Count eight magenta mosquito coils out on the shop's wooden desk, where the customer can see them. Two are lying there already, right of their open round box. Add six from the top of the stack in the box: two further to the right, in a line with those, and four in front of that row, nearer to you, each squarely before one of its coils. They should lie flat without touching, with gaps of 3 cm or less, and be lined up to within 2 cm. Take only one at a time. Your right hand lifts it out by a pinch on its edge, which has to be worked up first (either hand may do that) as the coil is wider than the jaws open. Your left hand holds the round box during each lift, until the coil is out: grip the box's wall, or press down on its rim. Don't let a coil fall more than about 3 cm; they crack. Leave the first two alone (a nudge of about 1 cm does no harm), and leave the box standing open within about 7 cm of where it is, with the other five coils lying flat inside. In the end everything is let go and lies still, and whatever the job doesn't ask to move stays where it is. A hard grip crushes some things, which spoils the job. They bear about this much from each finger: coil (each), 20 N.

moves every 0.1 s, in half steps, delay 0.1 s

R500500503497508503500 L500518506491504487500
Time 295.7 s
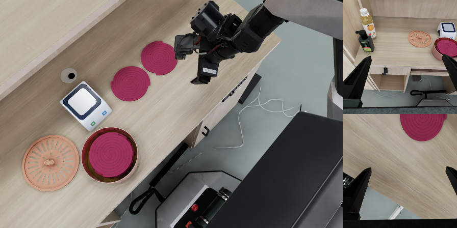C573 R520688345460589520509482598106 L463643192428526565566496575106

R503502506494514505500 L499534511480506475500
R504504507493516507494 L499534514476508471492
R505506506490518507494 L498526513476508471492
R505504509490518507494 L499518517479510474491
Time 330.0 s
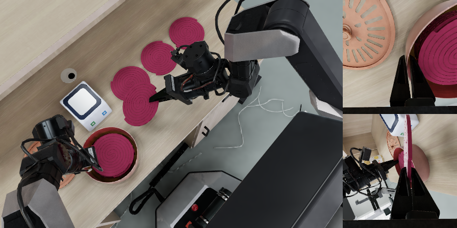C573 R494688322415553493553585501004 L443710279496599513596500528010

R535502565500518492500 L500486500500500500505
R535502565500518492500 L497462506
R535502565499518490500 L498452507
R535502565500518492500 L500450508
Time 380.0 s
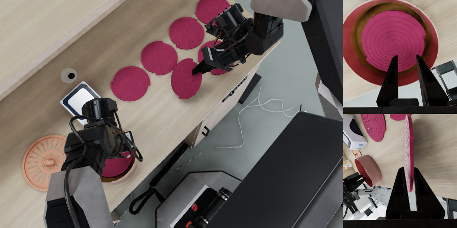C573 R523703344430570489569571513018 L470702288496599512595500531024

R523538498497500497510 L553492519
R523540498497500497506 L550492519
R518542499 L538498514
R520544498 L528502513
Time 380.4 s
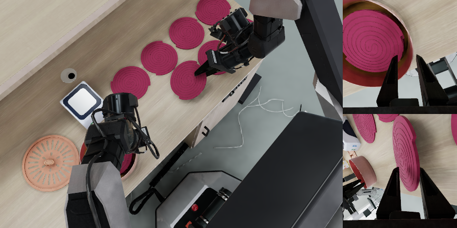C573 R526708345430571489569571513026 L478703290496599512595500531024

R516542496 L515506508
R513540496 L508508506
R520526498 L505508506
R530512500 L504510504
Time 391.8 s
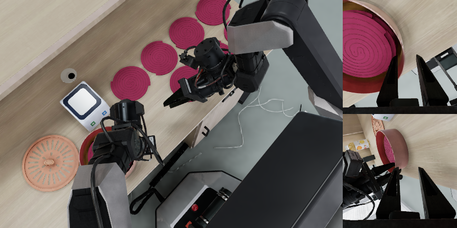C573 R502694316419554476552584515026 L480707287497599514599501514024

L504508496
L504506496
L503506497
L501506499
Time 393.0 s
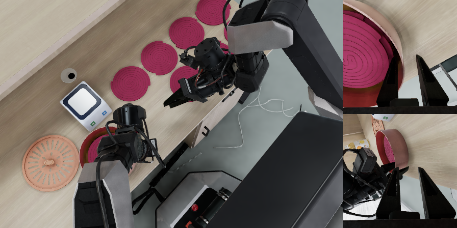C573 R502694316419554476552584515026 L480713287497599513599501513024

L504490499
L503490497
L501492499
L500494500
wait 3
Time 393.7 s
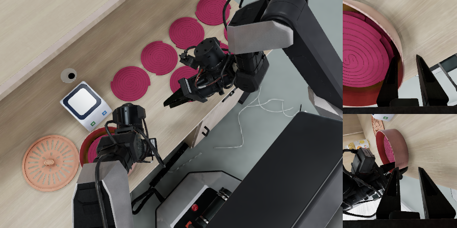C573 R502694316419554476552584515026 L480712287498599514599501513024

L500494500
L500488500
L501490501
L500494503
L501504501
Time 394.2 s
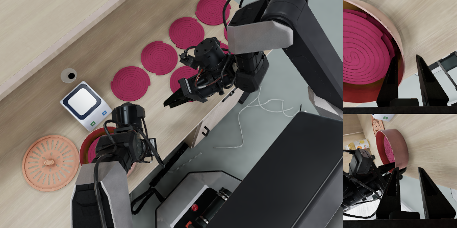C573 R502694316419554476552584515026 L480711287498599513599501513024

L501508501
L501508501
L503508500
L501506499
L500504500
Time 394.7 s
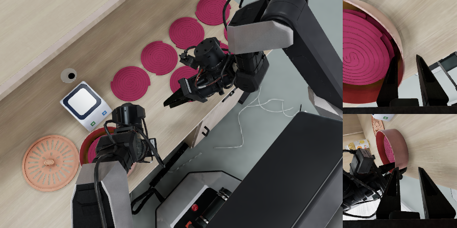C573 R502694316419554476552584515026 L480712287498599513599501513024

hold
hold
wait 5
R497500497 L500500500500500500522
R495500494 L500500500500500500522
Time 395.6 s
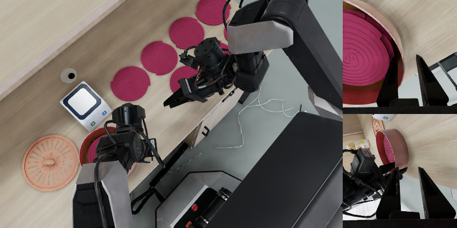C573 R502694316419554476552584515026 L480712287498599513599500513040

R493500493 L500500500500500500532
R493500493 L500500500500500500522
R492502491 L500500500500500500516
R490502492 L500500500500500500506
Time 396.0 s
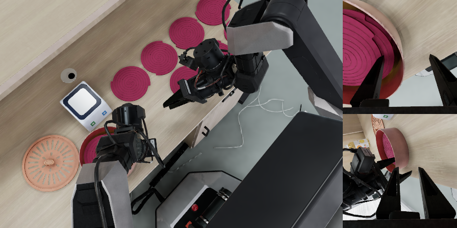C573 R501694315419554476552584515026 L480712287498599513599500513070

R490500492
R490500492
R489502491 L500472500
R489502491 L500446500
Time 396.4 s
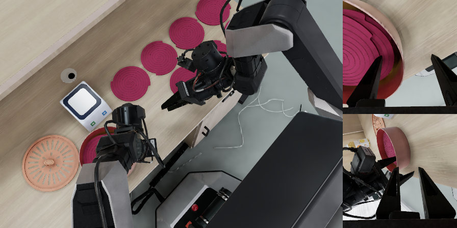C573 R500694314419554476552584515026 L480712286498599512599500513071

R490502492 L496438504503500500490
R490502492 L494442508506500500490
R485502487 L487466501501500501488
R482502481 L480482499500500500492
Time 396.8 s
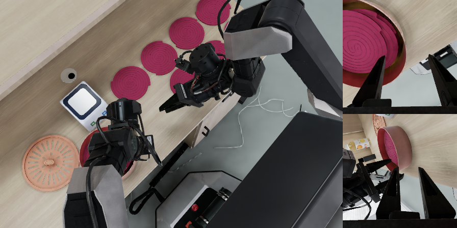C573 R498694312419554477552584515026 L479702287498599514599500513059

R477502475500502500500 L458494495500500500476
R476504473 L434496493500500500479
R473504470500502503500 L421496491500498500474
R474504472 L421496491500496500484
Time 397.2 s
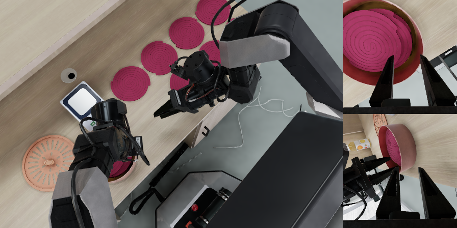C573 R494694307419554478552584514026 L468702285498599513599500512027

R476504471500504503500 L425498492500498500490
R477502472 L429498494
R479504471499502501500 L434500493
R477504475499504501500 L438502492
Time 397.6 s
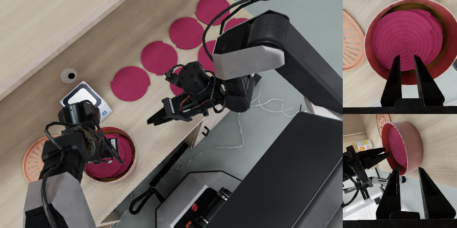C573 R489694302417553480551585512026 L453701284498599514599500512018

R477504475500504503500 L441502492
R479504474 L445500493
R480506475500504503500 L454504494
R478504476 L461508495
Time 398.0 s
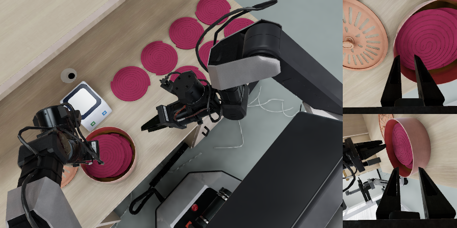C573 R486694298416551483550586511026 L443701283498599514599501513018

R481506477499502501500 L478514496
R480506478497504503500 L487518498
R481508479 L497520500
R483508478500502503500 L500520500
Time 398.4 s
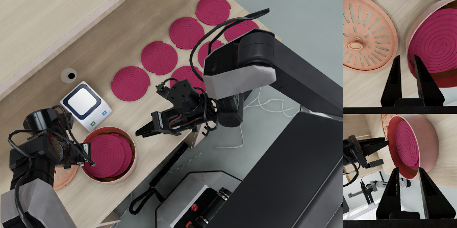C573 R482695294415550484549587509026 L440705282498599513599500513018

R482506481 L500518500500500500490
R485508481500502500500 L501520499500500500490
R484508482500504500500 L501520499
R484508482 L500518497
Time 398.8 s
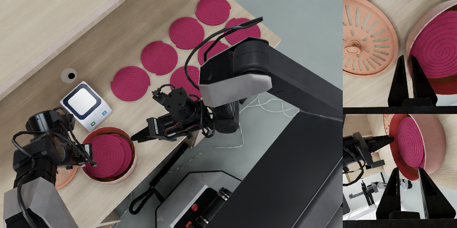C573 R479695291414548486548587508026 L440708283498599514599500513006

R485510484499502501500 L500518497
R487510485 L500516497
R488512487 L500516497
R486510488499502501500 L500516497
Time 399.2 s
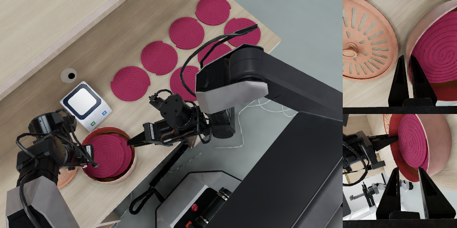C573 R477697289413548486547588508026 L440711282498599514599500513006

R489510491 L501516499
R491512490 L501516499
R490510492 L500512497
R492510494 L502508496
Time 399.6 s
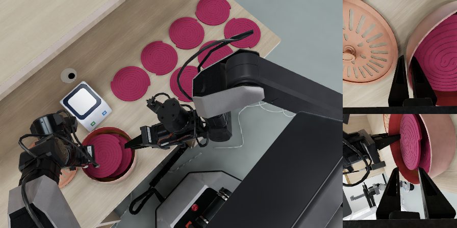C573 R475698287413547487546588507026 L440713283498599514599500513006

R495510494 L502504496
R496510496500502500500 L500504497
R494510497 L500504497499500499494
R493510495 L500506497499500499494
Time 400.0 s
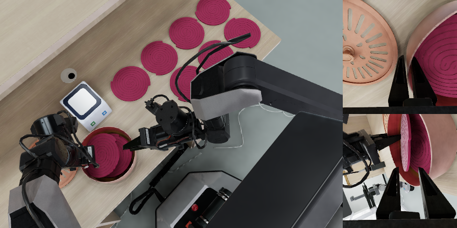C573 R474699287413547487547588507026 L441713283500599514599499513003

R494506497 L499506499
R497504497 L499508499
L499508499
L499508499
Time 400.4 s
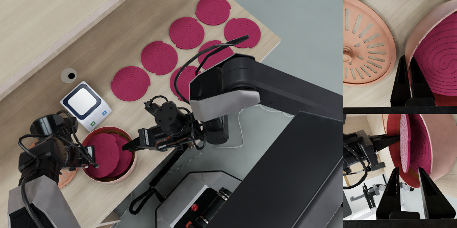C573 R474700287413547487547588507026 L441713283500599514599498512003

L499506499
L499506499
L499506499
L499506499
R483510499 L499506499
R465520500 L499506499
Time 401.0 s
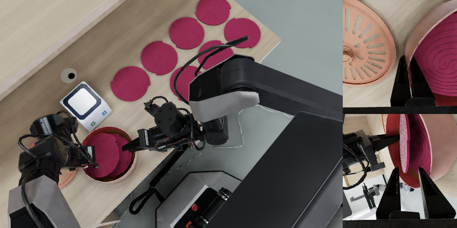C573 R472700287412547488546588506026 L441713283500599514599498512003

R459526497 L499506499
R462526494 L499506499
R468518494 L499506499
R473508495 L499506499
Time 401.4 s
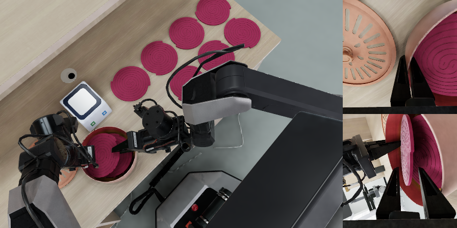C573 R464705286413547488547588506026 L441713283500599514599498512003

R478494496500500500491 L499506499
R479484498500500500491 L499506499
R487484498500500500484 L499506499
R493482501500500503488 L499506499
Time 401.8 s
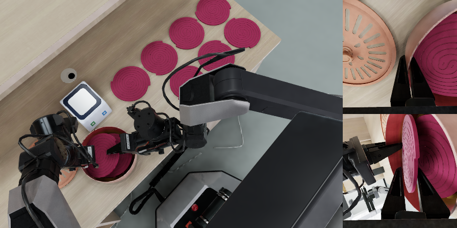C573 R461704285413548488548588506011 L441713283500599514599498512003

R496486501500500503495 L499506499
R497488500 L499506499
R506480503 L499506499
R514470503 L499506499
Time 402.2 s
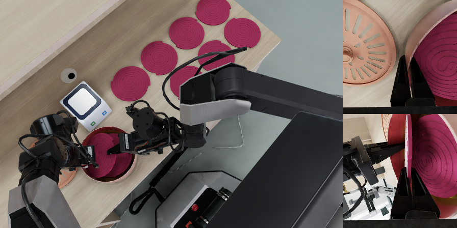C573 R462703285413548488548587506004 L441713283500599514599498512003

R524456505 L499506499
R528446507 L499506499
R532444506 L499506499
R532444506 L499506499
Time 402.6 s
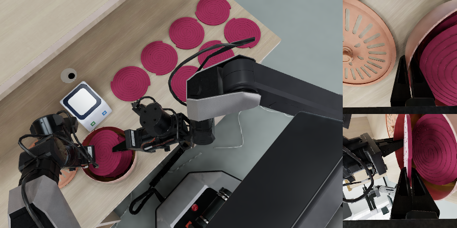C573 R468696286413548488548588506004 L441713283500599514599498512003

R531442504 L499506499
R529442506 L499506499
R517458504 L499506499
R506478503 L499506499
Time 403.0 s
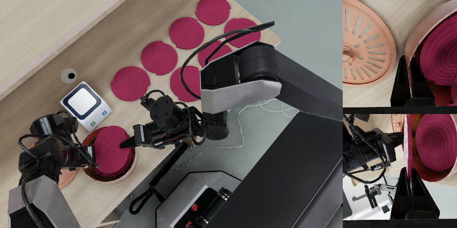C573 R473688287413547488547588506004 L441713283500599514599498512003

R501492501 L499506499
L499506499
L499506499
L499506499
L499506499
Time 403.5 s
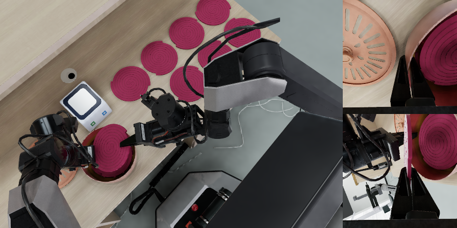C573 R473687287413547488547588506004 L441713283500599514599498512003

L499506499
L499506499
L499506499
R515498519502500496500 L499506499
R529496538502498493500 L499506499
R536492554503498489500 L499506499
R538492563503498486500 L499506499
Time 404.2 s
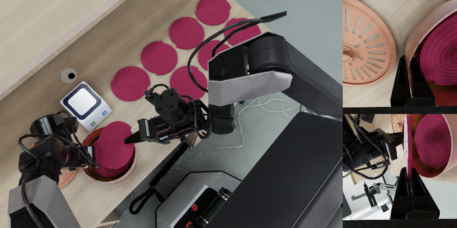C573 R478687292415552487551586508004 L441713283500599514599498512003

R538488560502496485500 L499506499
R540488561502496485500 L499506499
R540488561505496485500 L499506499
R538492563505496485500 L499506499
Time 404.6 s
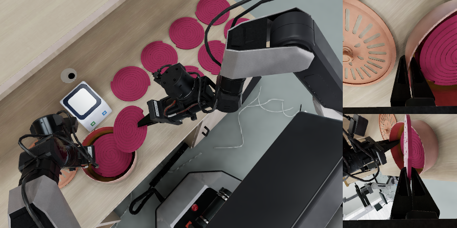C573 R486687303423562485561578512004 L441713283500599514599498512003

R537492561503496486500 L499506499
R535490562503496489500 L499506499
R534496561502498490500 L499504499500500503514
R533504560502500493500 L499504499500500503510
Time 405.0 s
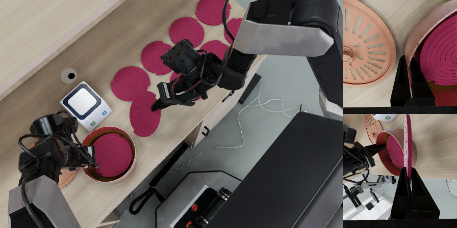C573 R495687315431570483568571516004 L440714283498599514599500512009

R524518544 L503494497499500499505
R517530530 L501476501
R511540515 L500466506
R510550505 L500462506
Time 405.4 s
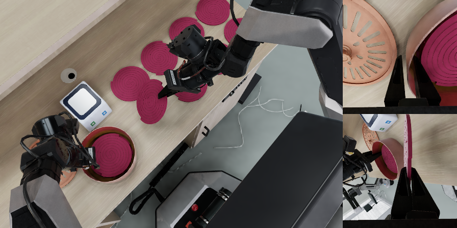C573 R497691320431570484568571517004 L440713282499599512599500513012

R506548500 L500460506
R506546497 L500462506
R506544497 L501464507
R504546499 L503464506
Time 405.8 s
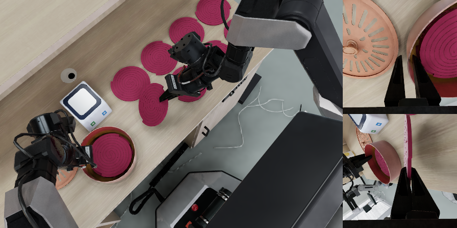C573 R497698320431570484568571516004 L440708282499599512599500513012

R511538501500498497509 L503464506
R520528501500498497509 L501464504
R524528502499500499515 L500464503503500500505
R524530505499500499510 L500466503503500500505
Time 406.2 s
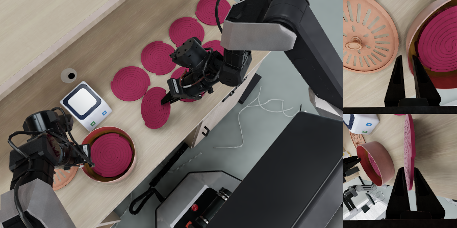C573 R499702321430570484568571517016 L440704281499599512599500513014

R525540504497500497510 L500466503503500500506
R522542504497500497506 L500468500
R521544502 L500468500503500500505
R520546501 L499468499
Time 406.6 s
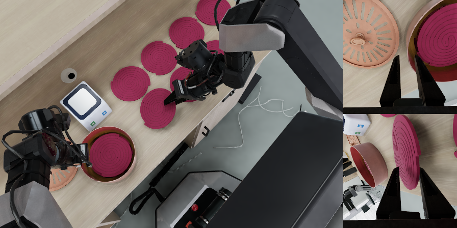C573 R503708322431570484568571517026 L439700281499599513599500513021

R517544501 L500470497503500500505
R516540499 L499472496
R523526501 L499474496503502500505
R530512503 L499474496
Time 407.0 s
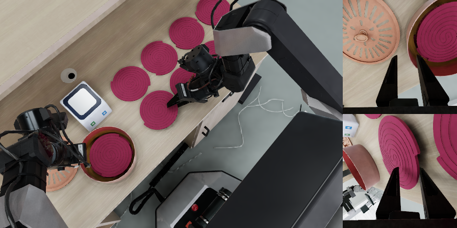C573 R505714322431571483568571517026 L439696280498599513599500513027

R535482503 L497474494503500500505
R535458503 L496474493
R538442500 L496476493
R543440499 L496476496
